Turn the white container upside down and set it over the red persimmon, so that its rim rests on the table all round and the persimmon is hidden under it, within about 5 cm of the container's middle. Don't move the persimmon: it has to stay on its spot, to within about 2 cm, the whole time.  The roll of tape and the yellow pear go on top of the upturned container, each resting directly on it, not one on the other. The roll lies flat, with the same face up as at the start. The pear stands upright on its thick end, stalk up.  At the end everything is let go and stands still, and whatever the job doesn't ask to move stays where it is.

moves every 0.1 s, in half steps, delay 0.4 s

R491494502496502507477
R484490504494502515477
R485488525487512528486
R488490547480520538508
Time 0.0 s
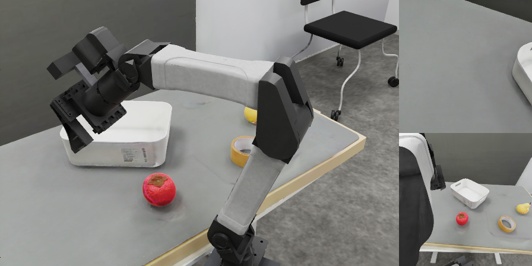C534 R447630437436569532544500590072

R510504577474534547500
R525516591469540550500
R537518600468542554500
R540510603471542559500
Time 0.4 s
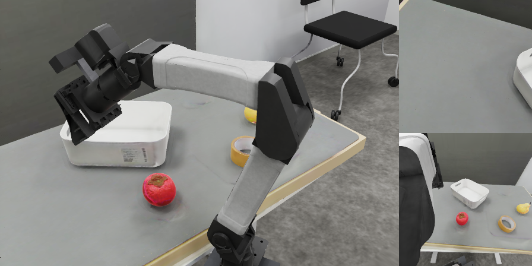C534 R445628439431565533547505588050

R546504602474542563500
R551498601475540566500
R561498600479538569500
R568498600480536569500
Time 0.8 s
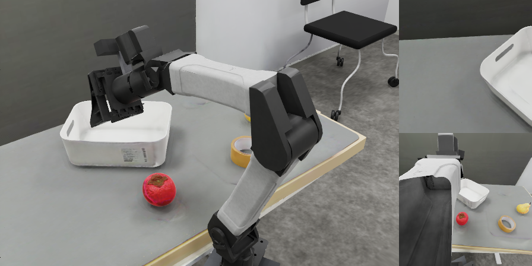C534 R451630457428553545565528571051

R573510597479534569500
R578518592476532570500
R580532582474528570500
R582540576473526567500
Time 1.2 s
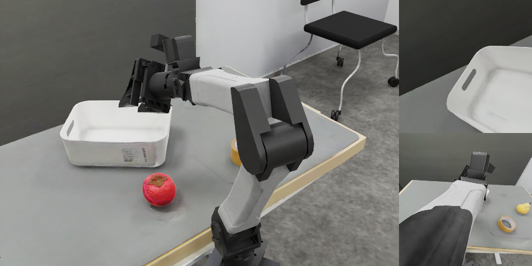C534 R463631475429537561569555547051

R569552561472520561500
R556560549471516557500
R537564532474510547500
R526568521475508541500
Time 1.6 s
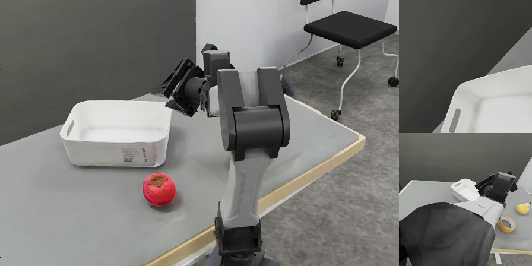C534 R479635493436523574556580523051

R516566508478504531500
R510566502478502523500
R505546495484500515500
R500528492489500510500
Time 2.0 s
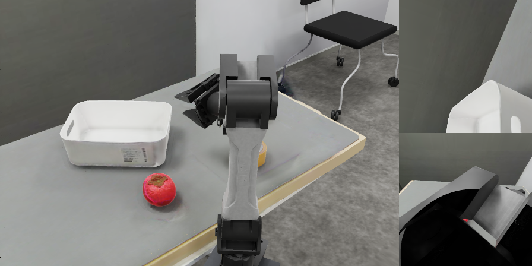C534 R489645503441519578535593505051

R499516489494498507500
R499516489493498504500
R499522487491498504500
R499524487491498504500
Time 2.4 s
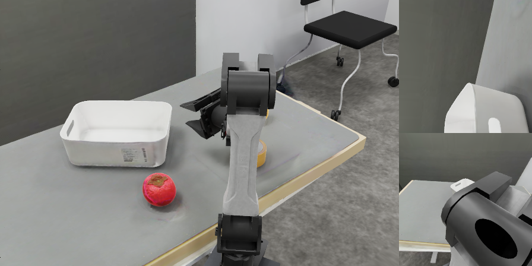C534 R491652505441519578526596496051

R499524487491500504500
R501520490493500502500
R501510496
hold
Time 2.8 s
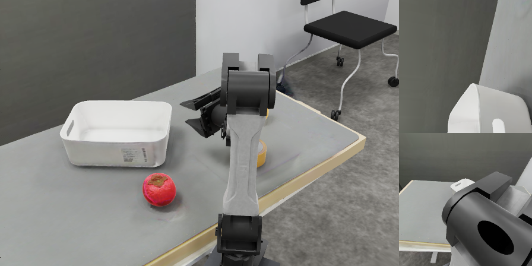C534 R491651505440518578525597497051

hold
hold
hold
hold
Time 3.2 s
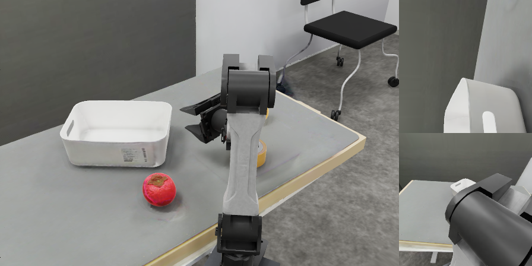C534 R491655503440520577523597493051

hold
R495500503
R492502506498498500500
R480508514498494500500
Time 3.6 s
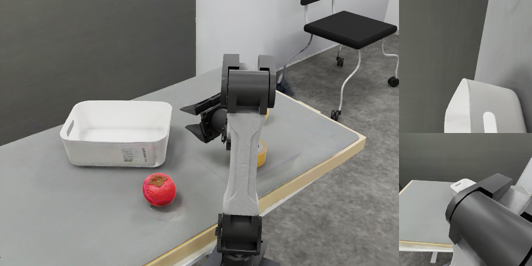C534 R491654504440520578523597493051

R467512523498492500500
R458512527500488500500
R450508525500486500500
R453502521502488500500
R458498518502490499500
R459498514502490499500
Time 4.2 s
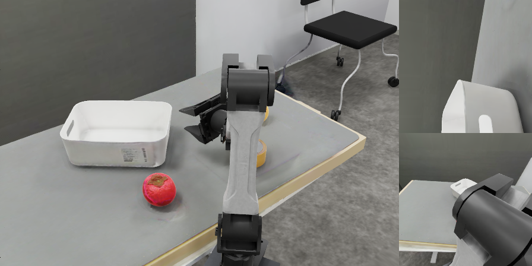C534 R489657505439521576523597492051

R461500515502490500500
R463504515502490500500
R463504515500492500500
R468498513502492500500
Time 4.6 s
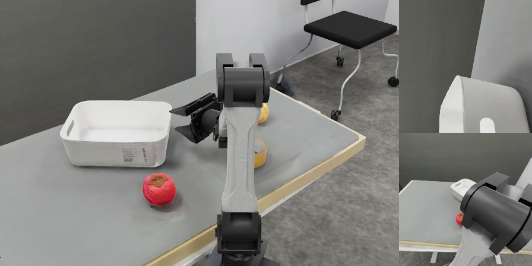C534 R483659508434521572524597493051

R472492512504494499500
R479490509
R482490508502496499500
R480488507504496499500
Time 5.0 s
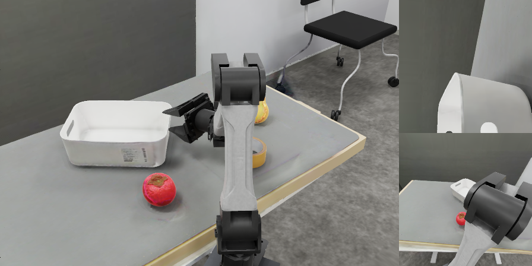C534 R479661510431521569524597494051

R477484509504496499500
R478488507
R478488507498498500500
R475480510492502498492
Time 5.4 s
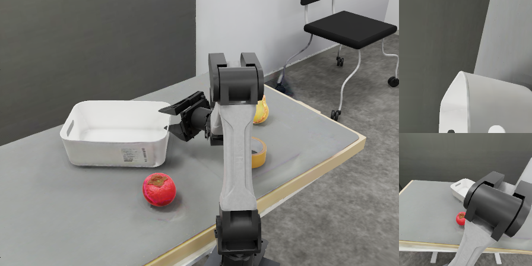C534 R476660510429520568524597496051

R470470511490504498492
R462442511495504497486
R456410512500504498493
R454390511508504500487
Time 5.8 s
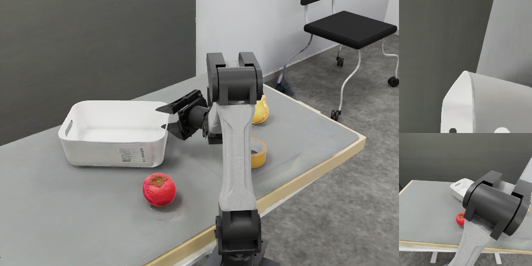C534 R474659511428520567524597496049

R453386513512502503500
R463406509510502502495
R469424507507502504500
R483444504504502501474
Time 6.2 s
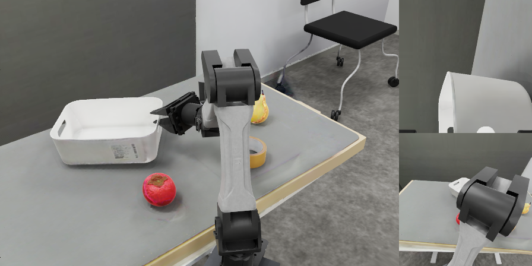C534 R469656511429526566526596491028

R487454503504502501474
R491454504506502501482
R491456502506502501483
R491456502506502501483
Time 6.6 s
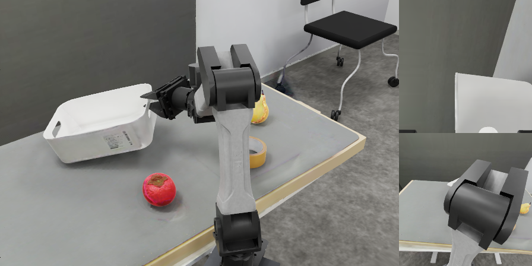C534 R463647512428522566525597495022

R491456502506502501490
R494460500508502502490
R495464503508500502490
R499470504509500504490
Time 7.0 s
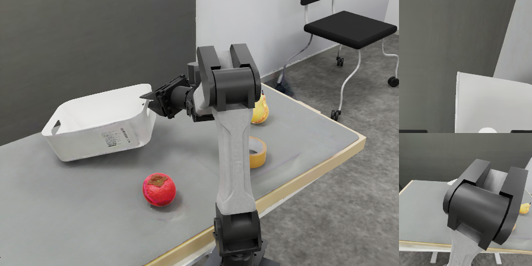C534 R463646512429523566526596494018

R499474506507500504490
R499480504507500504490
R499482504507500504490
R500486502505500503490
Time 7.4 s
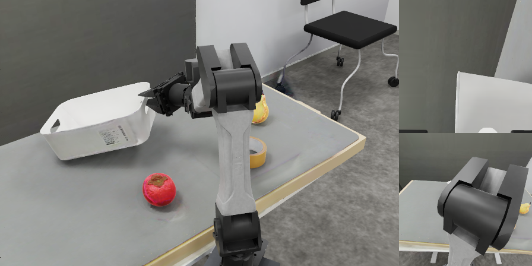C534 R462644512429524567526596493018

R500486502
R500490502
R500494500
hold
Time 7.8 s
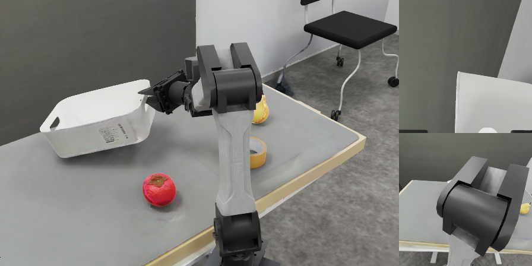C534 R462643512429523567526596494018

hold
hold
hold
hold
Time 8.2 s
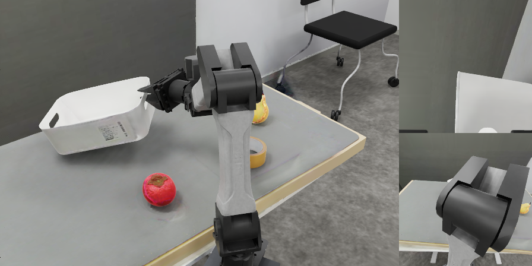C534 R462641512429521567525597496018

R501512496495500495490
R503520495490500489490
R502520492486502480490
R500520492483502471490
R497510489482502458490
R494502484480502450490
R486486480483500438490
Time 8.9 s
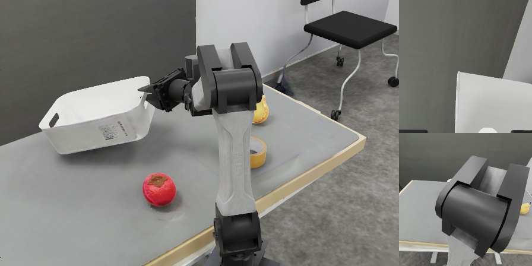C534 R462641512429521567525597496018

R484478475482500432490
R486464474496492427490
R495454470507484423490
R528466464515476423490
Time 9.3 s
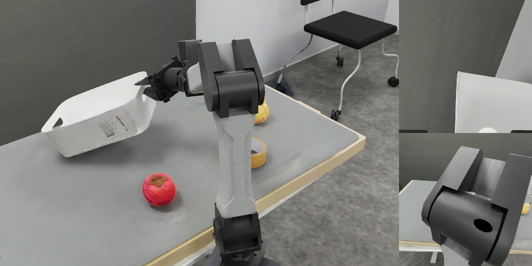C534 R460636513434534567540591492018

R554480464520474422490
R574502461519470424490
R584508455520468422490
R588500452522462427490
